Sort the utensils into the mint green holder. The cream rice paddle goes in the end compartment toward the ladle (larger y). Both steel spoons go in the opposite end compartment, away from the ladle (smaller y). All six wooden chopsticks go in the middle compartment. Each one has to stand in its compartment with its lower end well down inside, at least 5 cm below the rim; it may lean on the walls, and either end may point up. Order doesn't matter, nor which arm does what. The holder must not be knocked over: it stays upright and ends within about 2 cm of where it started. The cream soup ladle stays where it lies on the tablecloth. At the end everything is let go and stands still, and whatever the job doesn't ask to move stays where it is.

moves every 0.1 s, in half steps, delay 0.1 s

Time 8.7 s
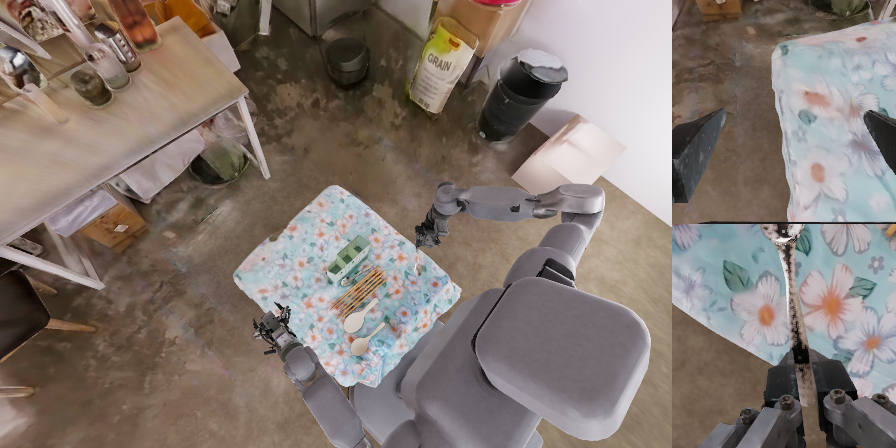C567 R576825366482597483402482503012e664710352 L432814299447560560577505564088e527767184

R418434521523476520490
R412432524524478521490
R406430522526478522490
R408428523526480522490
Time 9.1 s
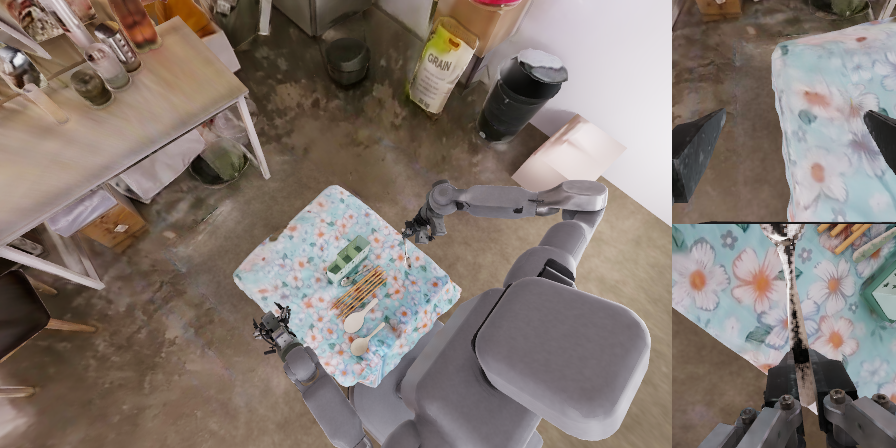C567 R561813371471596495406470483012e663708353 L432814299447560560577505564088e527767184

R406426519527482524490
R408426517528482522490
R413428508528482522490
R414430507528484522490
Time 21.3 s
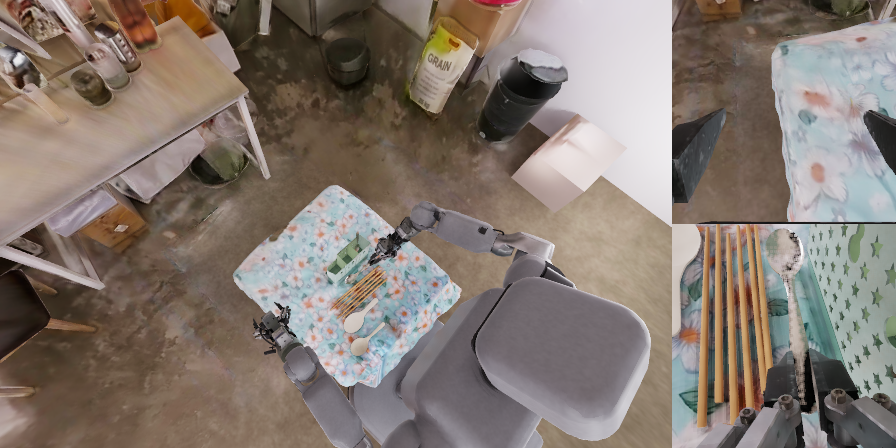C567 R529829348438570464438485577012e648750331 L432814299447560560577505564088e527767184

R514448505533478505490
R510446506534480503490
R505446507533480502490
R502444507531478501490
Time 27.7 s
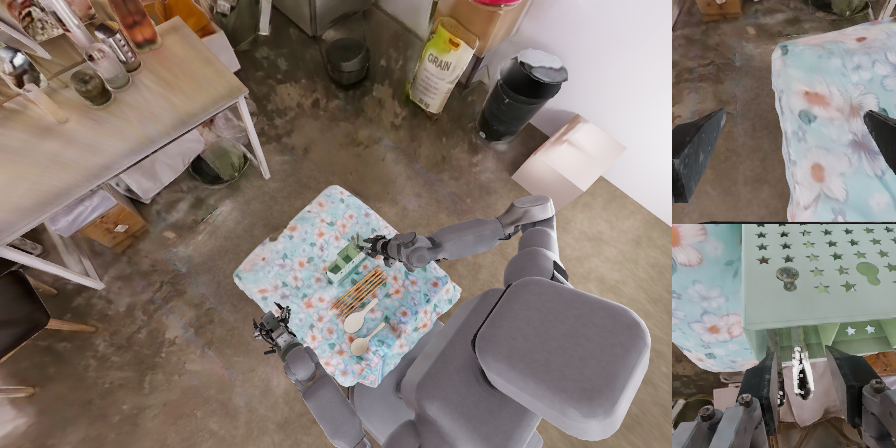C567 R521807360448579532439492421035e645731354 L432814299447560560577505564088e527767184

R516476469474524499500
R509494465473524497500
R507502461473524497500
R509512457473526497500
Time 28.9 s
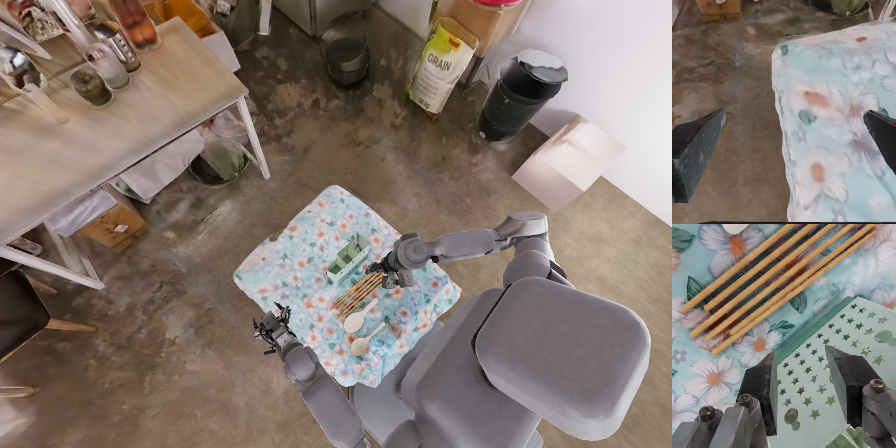C567 R529815333464593503409465478035e644742345 L432814299447560560577505564088e527767184

R510536455471526496500
R510536458471526496500e506510484
R510536461473528497500e508508485
R512536465474528496500
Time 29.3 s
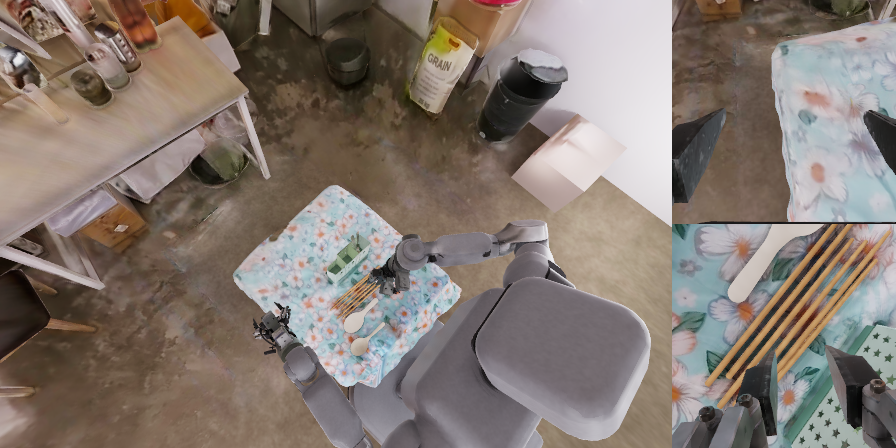C567 R530821324465593491406465503035e645745341 L432814299447560560577505564088e527767184

R513536464473526495500
R509532471471526496500
R507530474473528497500
R507530480473530497500
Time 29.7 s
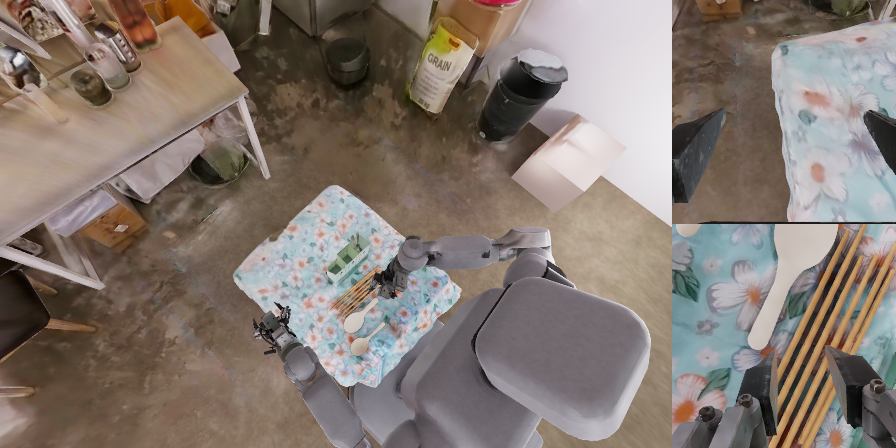C567 R532827317464591479409470528035e647747336 L432814299447560560577505564088e527767184

R507528477473528497500
R507520492484516497500
R504518493484516497500
R501516490480520498500
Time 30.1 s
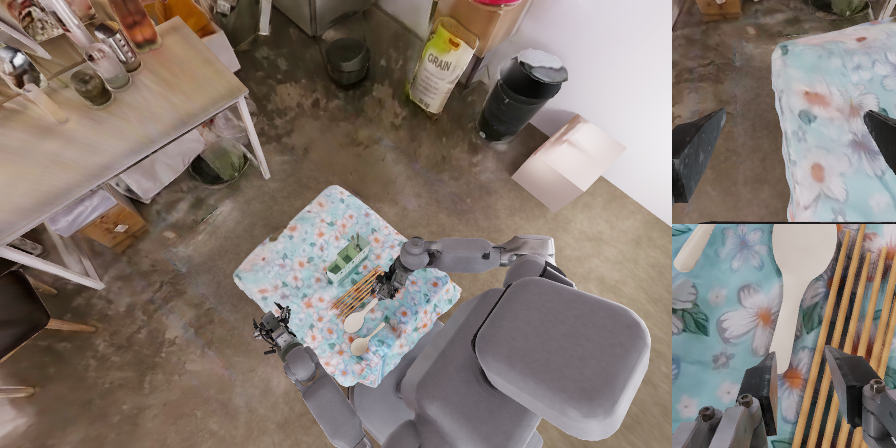C567 R533831314462588471414478546035e649749330 L432814299447560560577505564088e527767184

R504518493483518498500
R502516494486516498500
R500514494483518498500
R501514493482518500500
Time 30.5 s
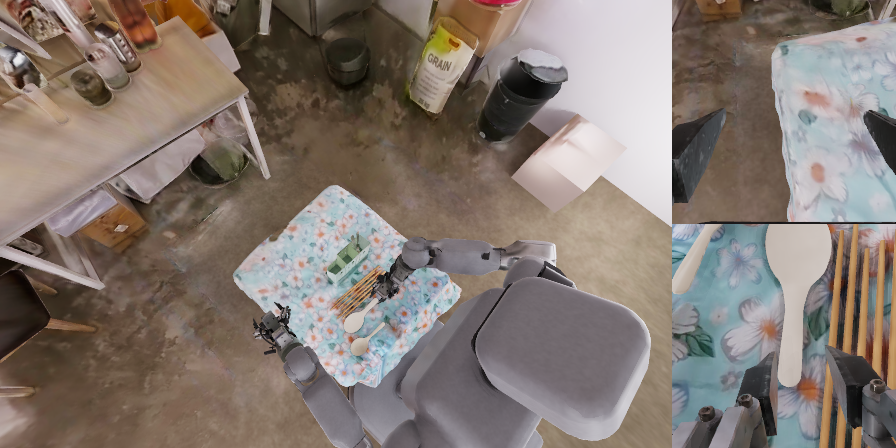C567 R533834312458584465420485559035e650751326 L432814299447560560577505564088e527767184

R501514498479522500500
R501514496474526499500
R502510501484518497500
R502506501496506499500
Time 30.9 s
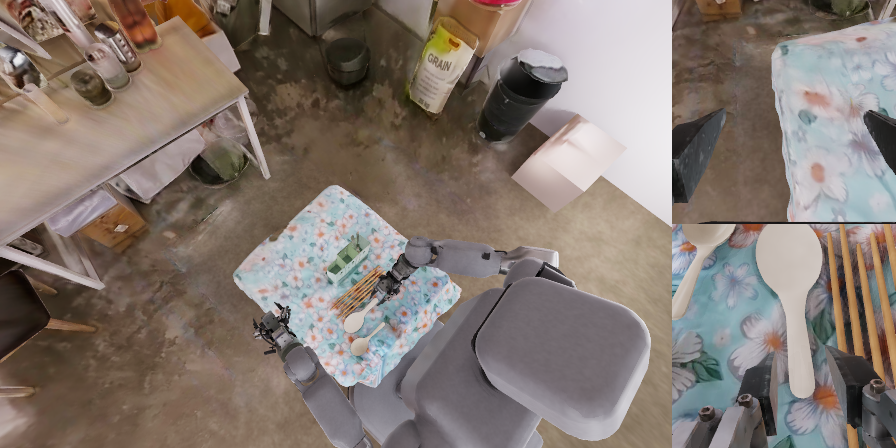C567 R533836311453579460430495571035e651753322 L432814299447560560577505564088e527767184

hold
hold
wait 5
R497522497
R494544495500498500500
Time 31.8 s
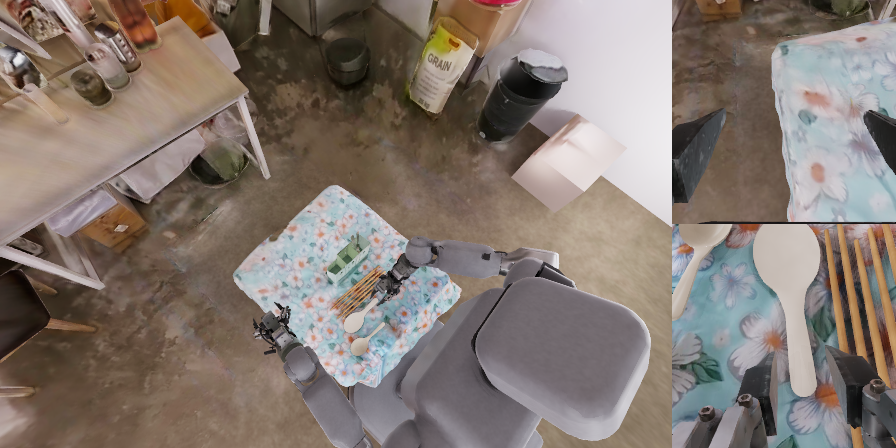C567 R532837312452578460431496573035e651753321 L432814299447560560577505564088e527767184

R495540493
R495524496
R496512499
R498510499
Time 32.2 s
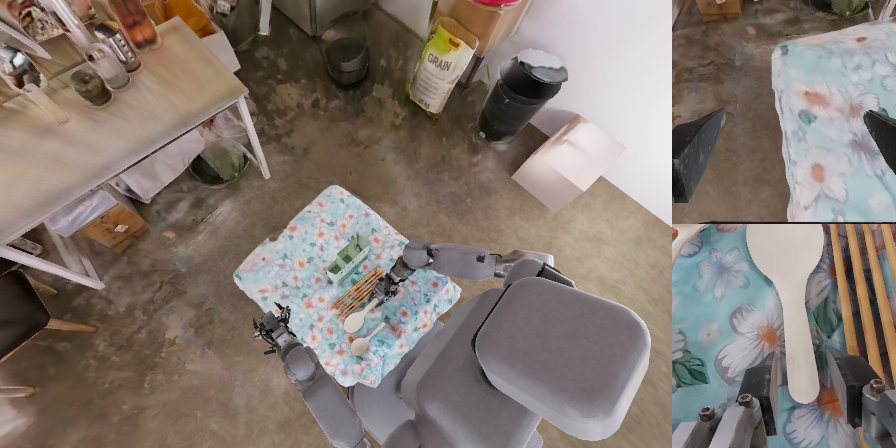C567 R532843311453578459431496572035e649755320 L432814299447560560577505564088e527767184

R498506499500500500465
R501506498501500498465
R503504500501500498475
R503502500500498500482
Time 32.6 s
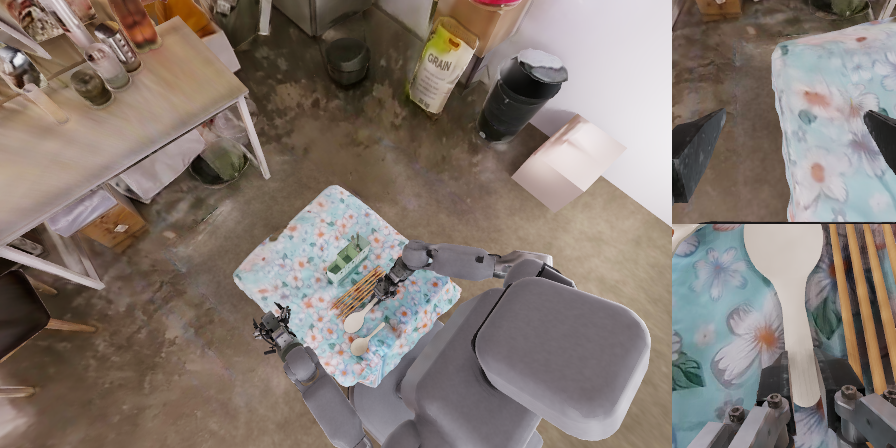C567 R531844311452578459431496572019e648755319 L432814299447560560577505564088e527767184

R503502500500498500482
R503502500500500497482
R503496500
R503488500
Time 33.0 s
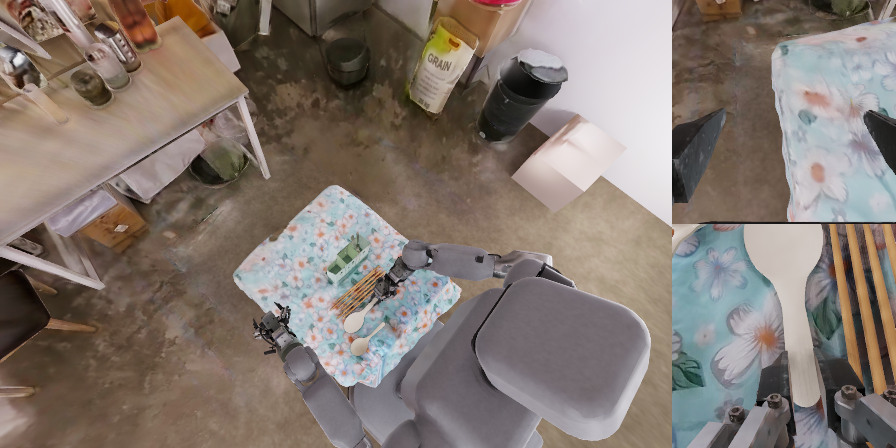C567 R531844311453578459431496572019e648755320 L432814299447560560577505564088e527767184

R501448498
R501412498
R497432500
R497474500
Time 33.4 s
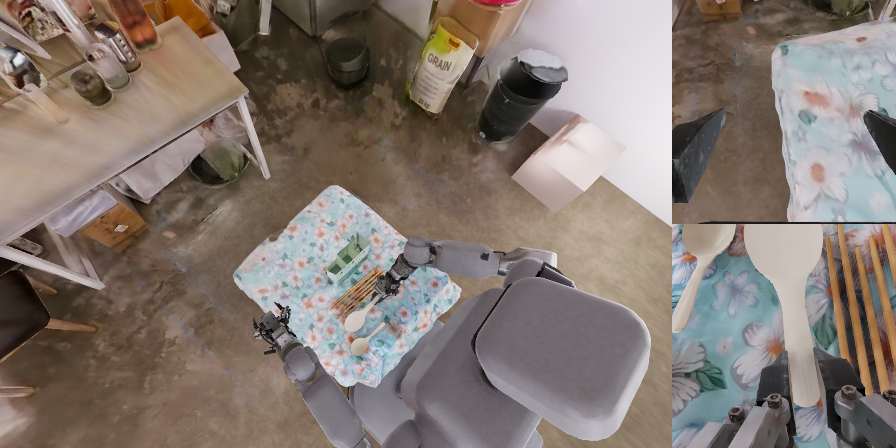C567 R531834311453578459431497572019e650753321 L432814299447560560577505564088e527767184

hold
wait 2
R499486502510488504490
R495472506522476509490
R488460508526472510490
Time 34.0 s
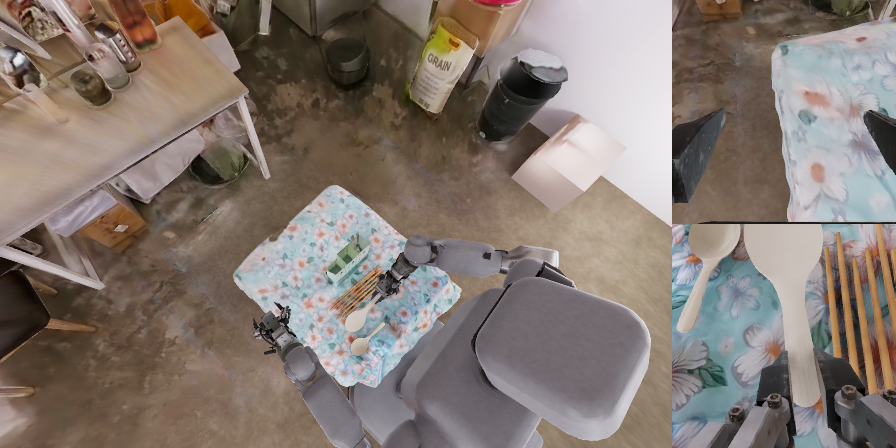C567 R531831311454580461427492568019e651752323 L432814299447560560577505564088e527767184

R485458508526472510490
R481454510526470510490
R482452511525470508490
R478450516525472511490
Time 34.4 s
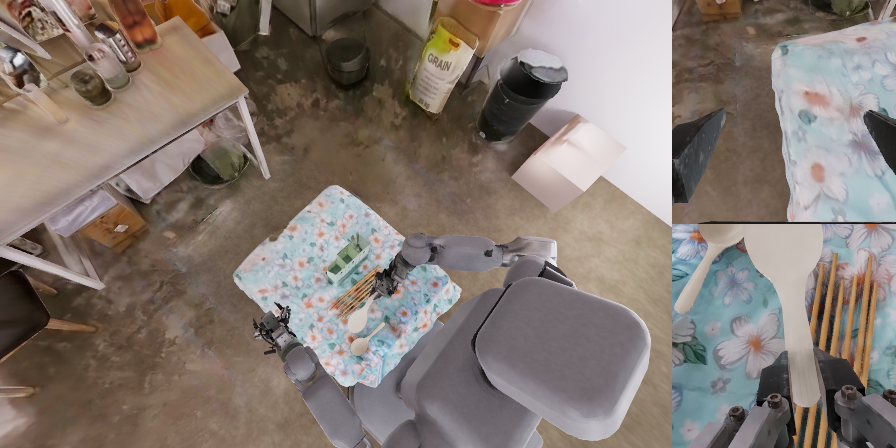C567 R529823313457584467416476549019e650749330 L432814299447560560577505564088e527767184

R477452517526472510490
R477450517526472510490
R473446516525470511490
R473446519525472511490
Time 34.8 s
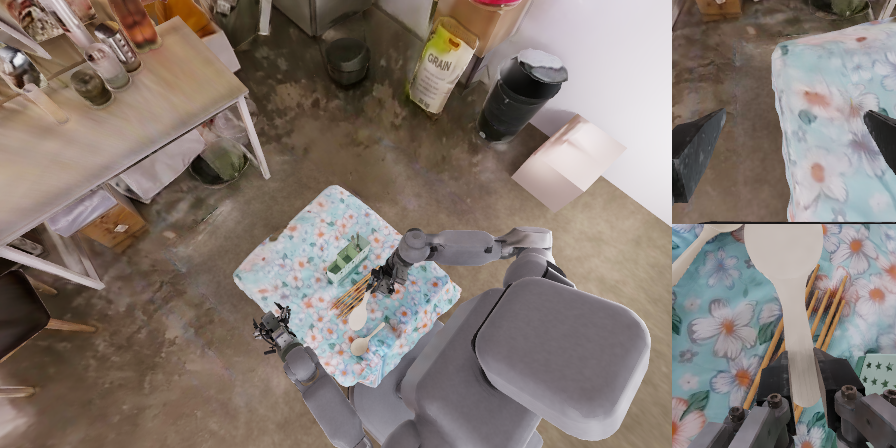C567 R525814317457586474411463526019e646747337 L432814299447560560577505564088e527767184

R470446522526472510490
R473446522526472510490
R470444522526472512490e477476544
R472444523526472512490e477472544
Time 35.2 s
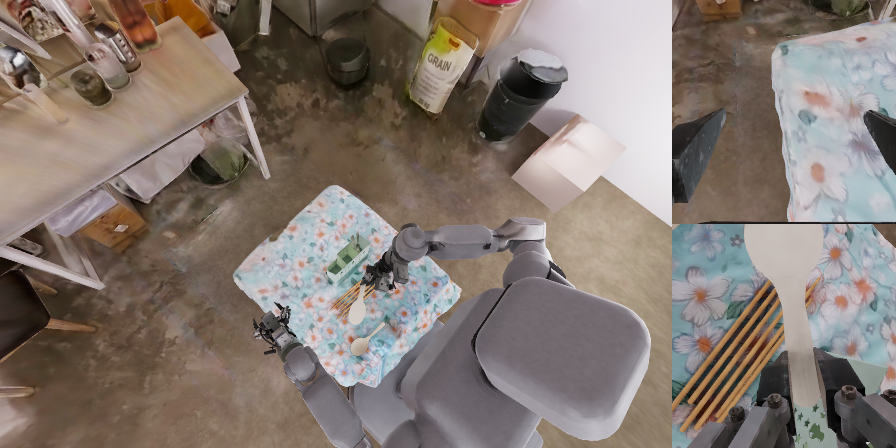C567 R520804321455587481411455501019e642744344 L432814299447560560577505564088e527767184

R470444525528472511490
R470446525526472510490
R469446523525472511490
R469446526526474512490
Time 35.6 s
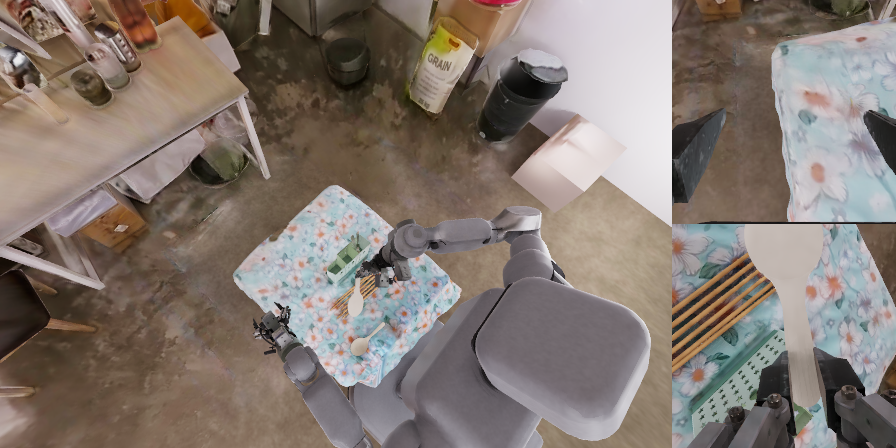C567 R515793325452587488417450475019e638740351 L432814299447560560577505564088e527767184

R470448525526474512490e481468537
R472450523526472510490e481466537
R472450526528472511490
R472452523526474512490
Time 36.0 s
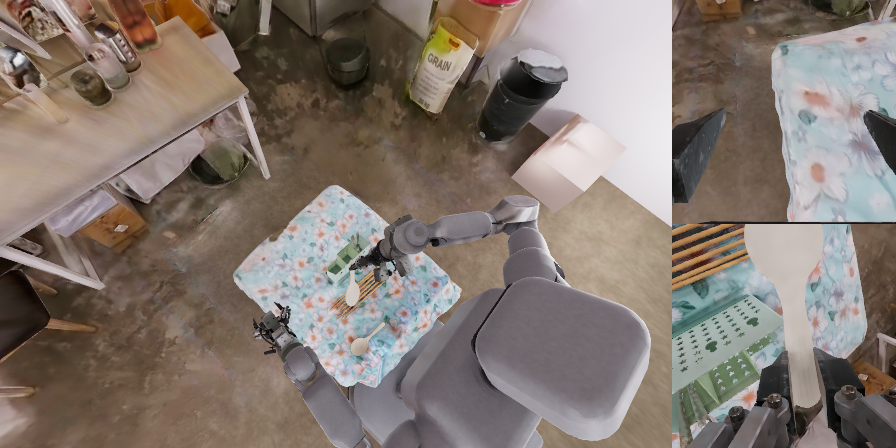C567 R509784330447585494428451450019e634735357 L432814299447560560577505564088e527767184

R474456520525474511490
R474460520525474511490
R474462520526474512490
R477466517528474511490
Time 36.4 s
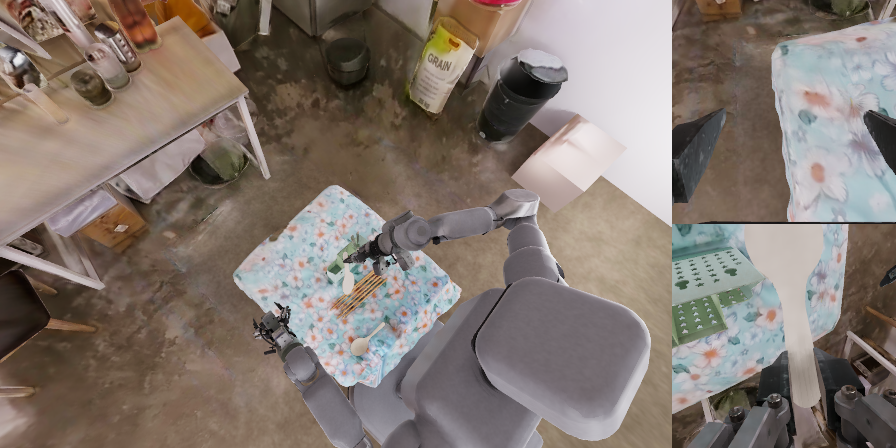C567 R504775335441580498444457429019e633731360 L432814299447560560577505564088e527767184

R478470516526474510490
R480476514525474511490e507462522
R483480517525474511490e513454522
R490488515527474508490
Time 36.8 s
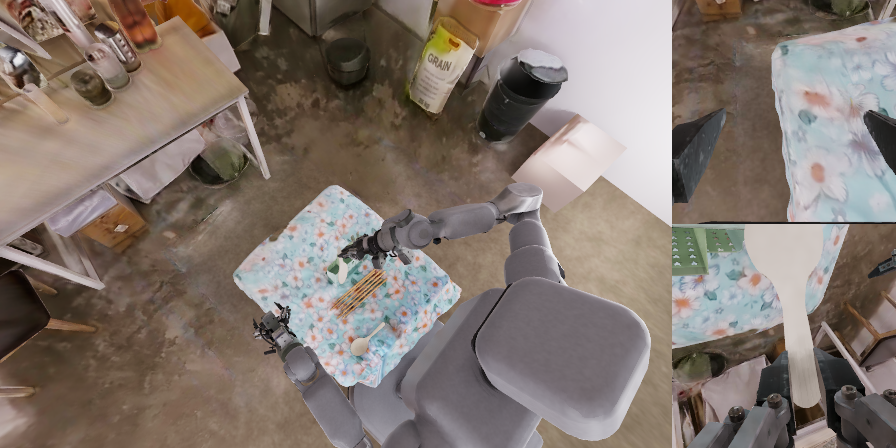C567 R499770338434575501462468413019e633727363 L432814299447560560577505564088e527767184

R488492514526476510490
R495498503514484505490
R499506504513486503490e509464514
R492506509522480509490e512456516
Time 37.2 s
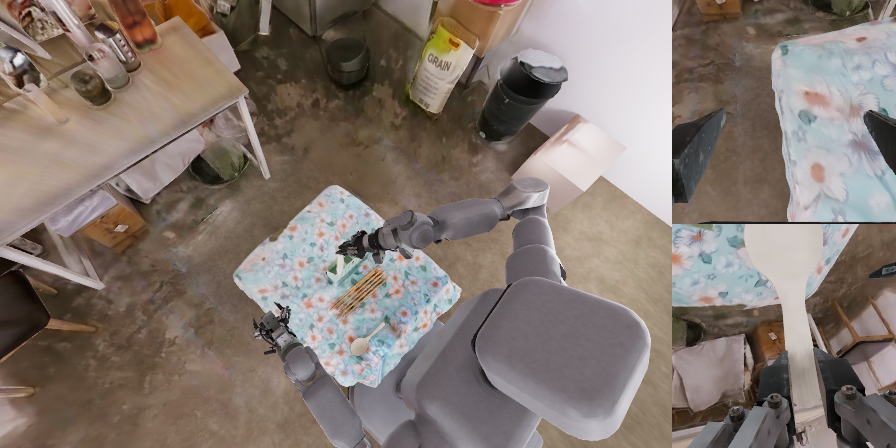C567 R497768340429571502477480405019e636722364 L432814299447560560577505564088e527767184

R498510511517486505490
R500514503511488502490
R496512505516484506490
R498516506516484506490e510474506
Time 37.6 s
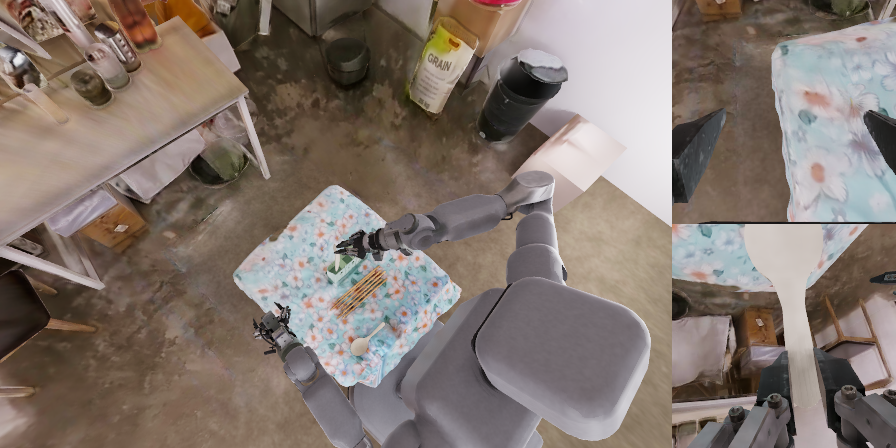C567 R496769342425566502490492401019e638717366 L432814299447560560577505564088e527767184

R502514504509492502490e505480507
R503508505
hold
hold
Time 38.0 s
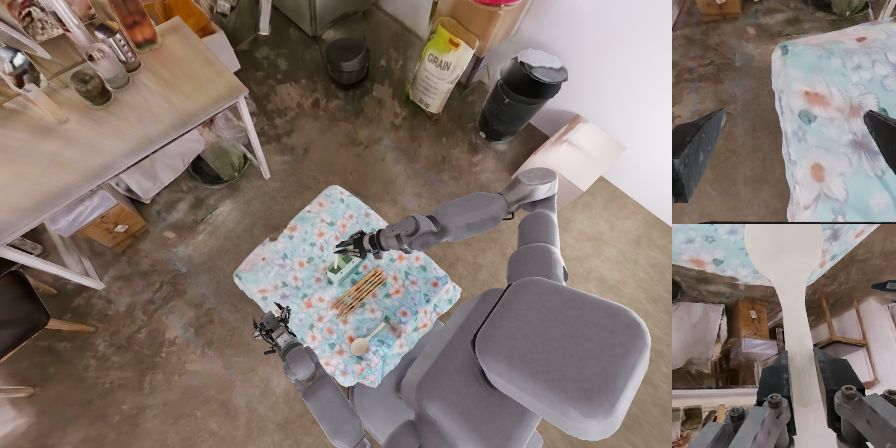C567 R496771342424565502495497400019e639714367 L432814299447560560577505564088e527767184

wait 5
R498530499
R498560499
R505580494
R505580494
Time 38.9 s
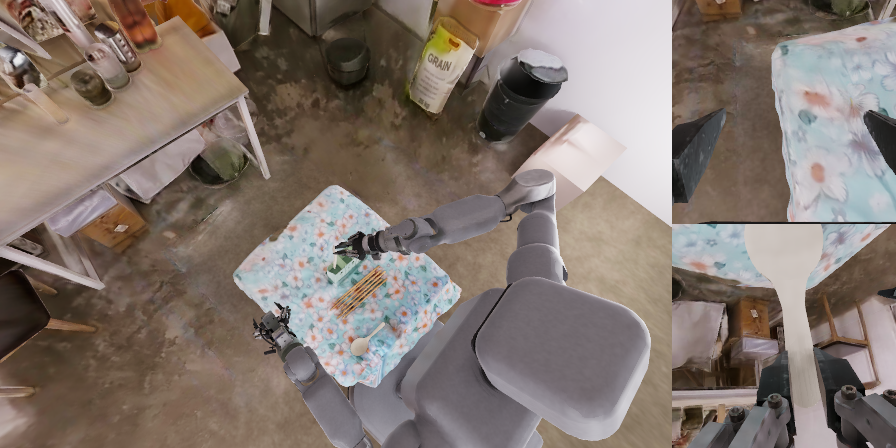C567 R495778343423564503495498400019e638716366 L432814299447560560577505564088e527767184

R504580493
R504578493
R504552495
R503542497
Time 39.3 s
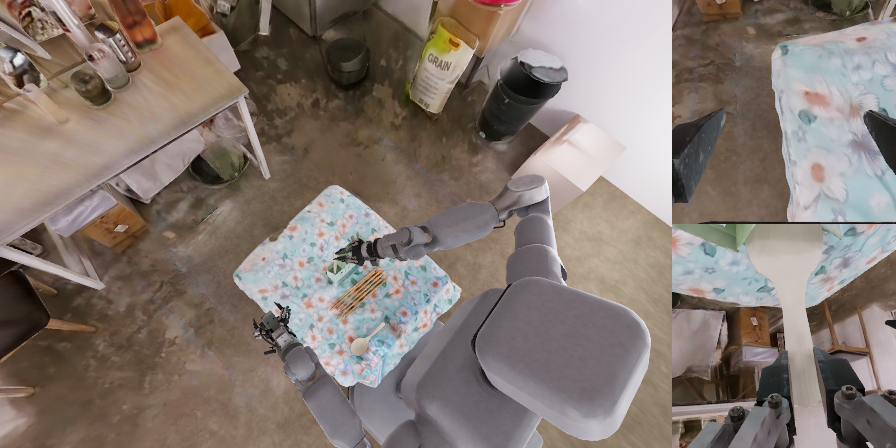C567 R495791343424565502495498400019e637721365 L432814299447560560577505564088e527767184

R500538497
R502544494
R502538494
R501530496
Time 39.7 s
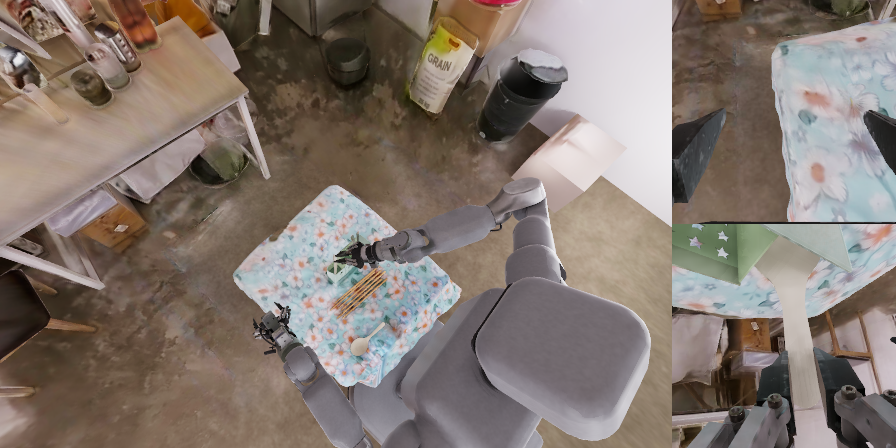C567 R495799343424565502495498400019e636723364 L432814299447560560577505564088e527767184

R501524496
R500518497
R501518496
R501512496
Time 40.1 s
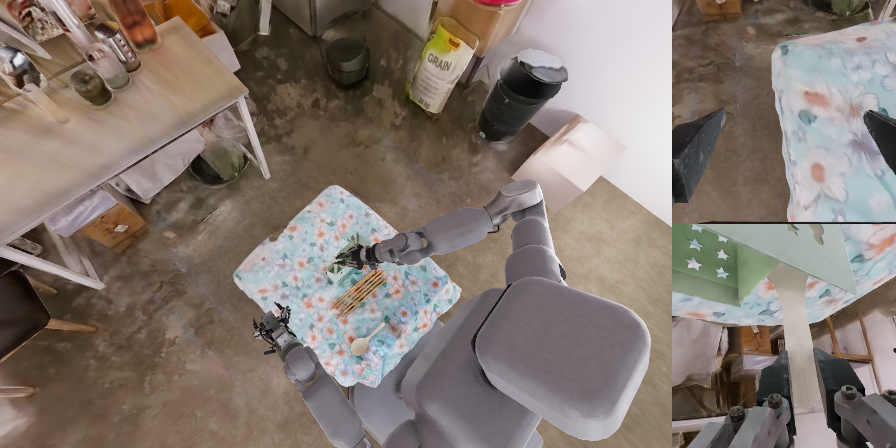C567 R495803343424565502495498400018e635725363 L432814299447560560577505564088e527767184

R501514496
R500514497
R501512496
R501506496498500499518
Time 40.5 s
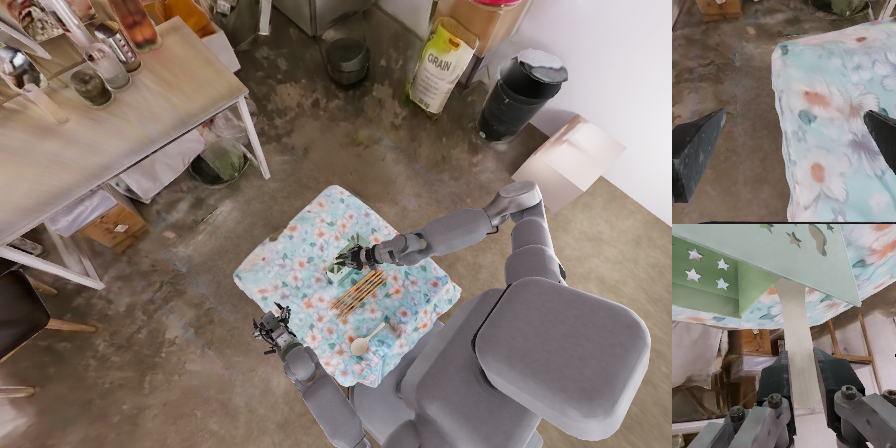C567 R495805343424565502495498400018e635725363 L432814299447560560577505564088e527767184

R501502496498500499518
R501500498498500499515
R500500497498500499506
hold
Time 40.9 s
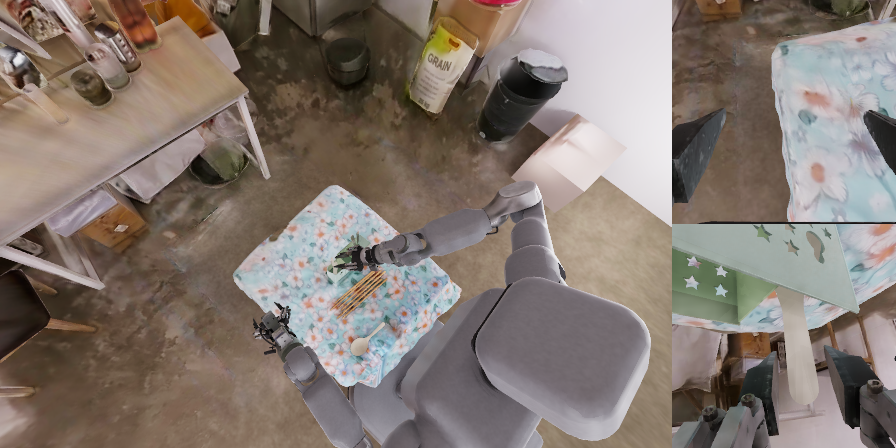C567 R496806342424565502495497400034e635726363 L432814299447560560577505564088e527767184

hold
hold
R518478497494506498500
R539460495490510496500
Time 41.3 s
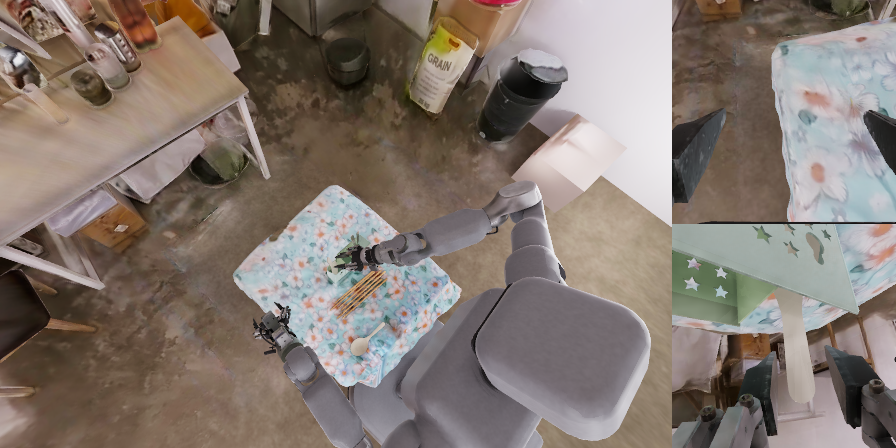C567 R497805342425566502494496400035e635725363 L432814299447560560577505564088e527767184

R542464494483516493500
R536482492474522488500
R529490494474524488540
R531496495474524488540
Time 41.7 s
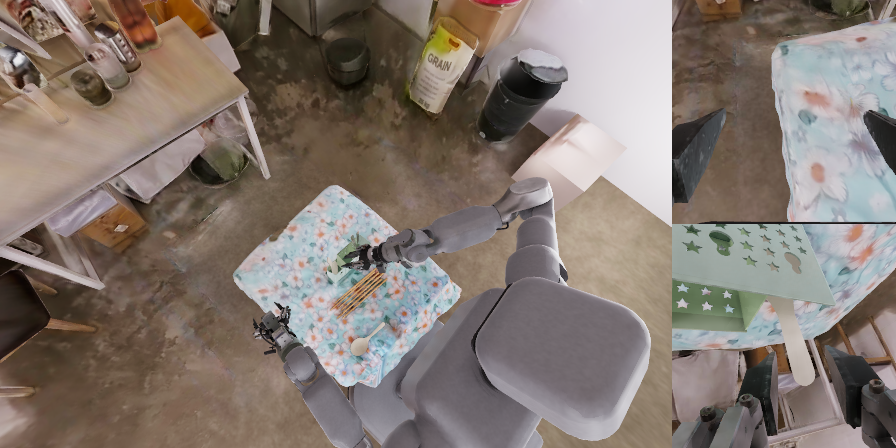C567 R504800341430571501480482404039e640721363 L432814299447560560577505564088e527767184

R532504494474524488540
R532506497475526486523
R534510495475526486512
R532510497475526489500
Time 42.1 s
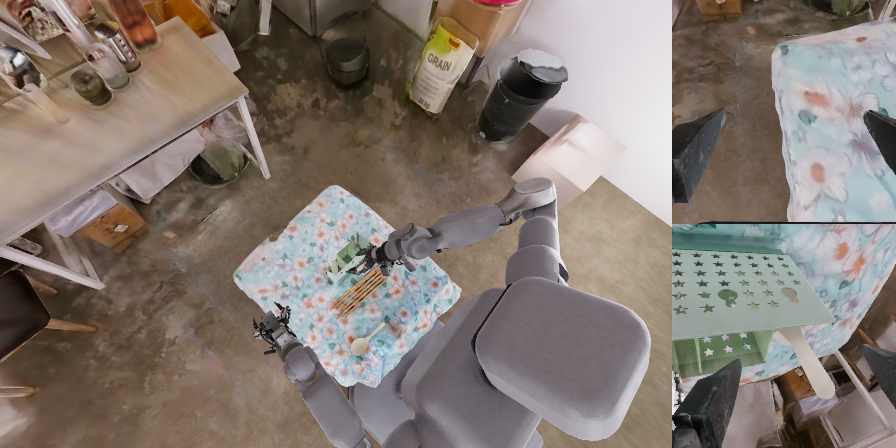C567 R511801339438578498460466415083e642720362 L432814299447560560577505564088e527767184

R534516498477526487500
R534520498475526486500
R534524498475528486500
R536528505477530487500e513508488
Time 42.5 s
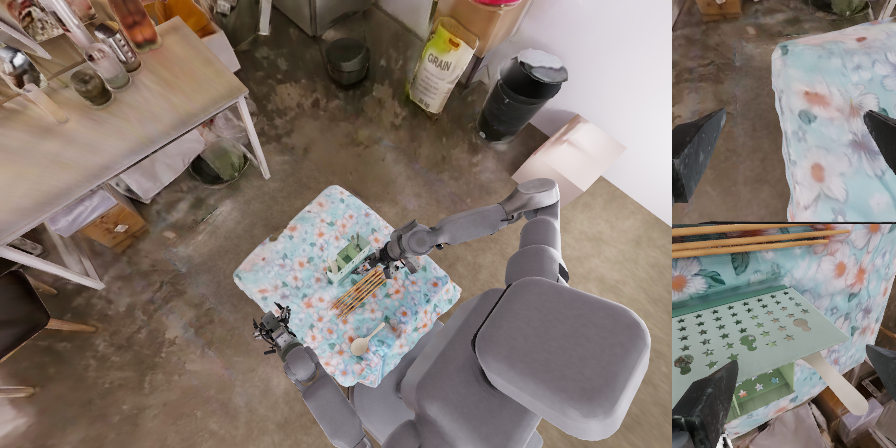C567 R517804337445583494441456432086e644720362 L432814299447560560577505564088e527767184

R534528503477528487500e513508488
R534530503475528486500
R531532504477530487500
R532534506478530486500
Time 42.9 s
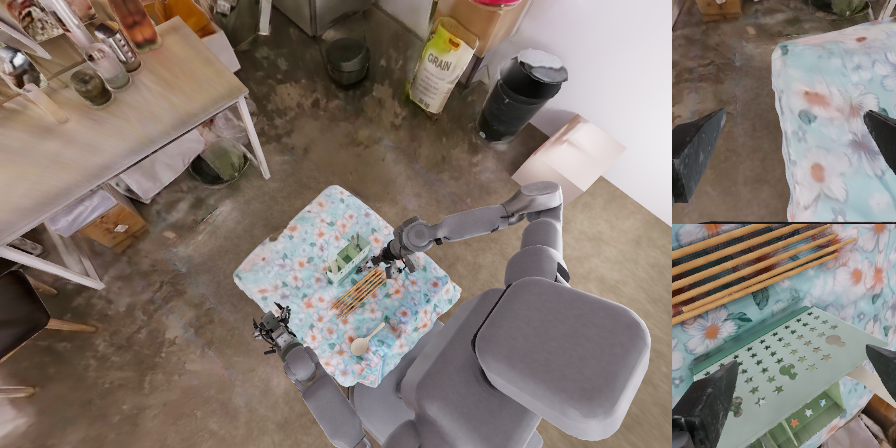C567 R523809337451586489425452454086e646721360 L432814299447560560577505564088e527767184

R533536505476528484500
R529534507477530487500
R529536507477530487500
R530536505477530487500
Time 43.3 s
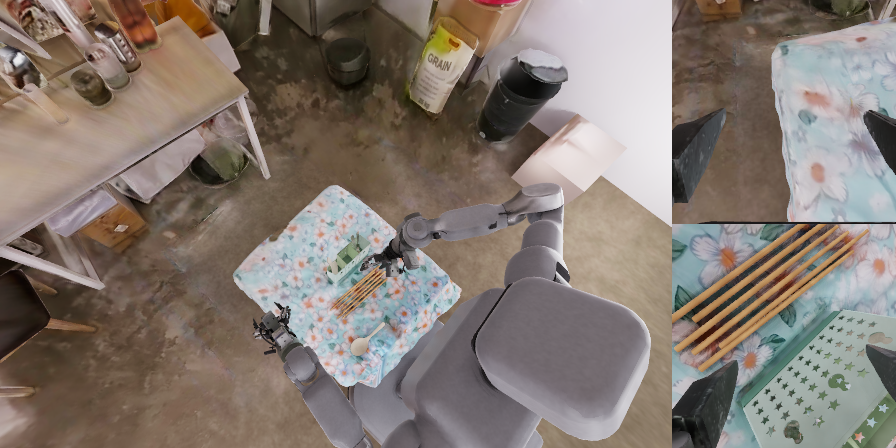C567 R529816337456588483414453480086e647722359 L432814299447560560577505564088e527767184

R525536508477530487500
R524536506477530487500
R522538509477530487500
R522538506475530489500
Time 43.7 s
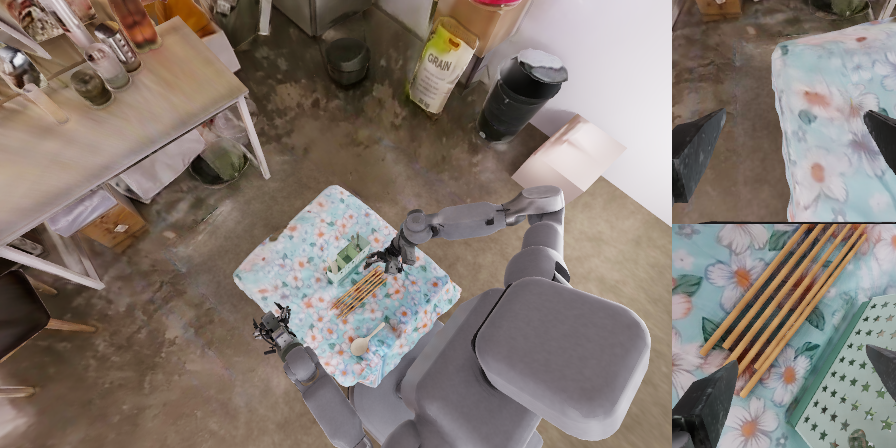C567 R533822337459588476409460507086e648724358 L432814299447560560577505564088e527767184

R519536506477532490500
R517536505478532489500
R514534505477530490500
R513534503477530490500
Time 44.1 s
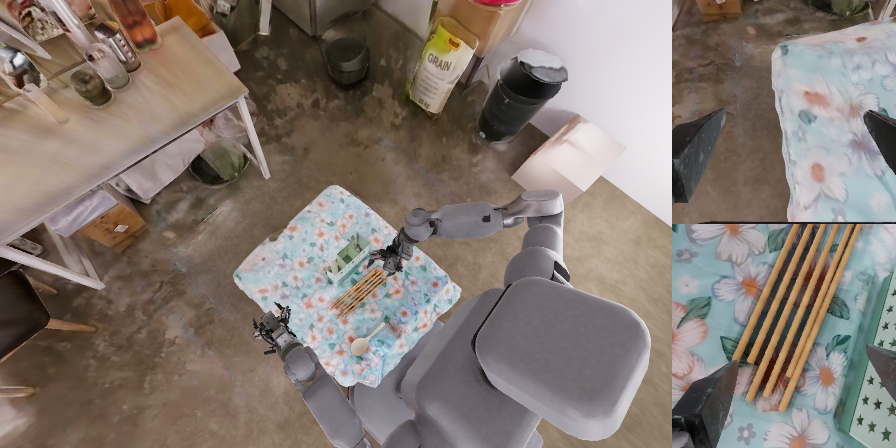C567 R536828338459586470411470534086e648726356 L432814299447560560577505564088e527767184

R512534505478532491500e504524480
R509528502480528493500e504524480
R509522502484520494500
R506518502487516494500
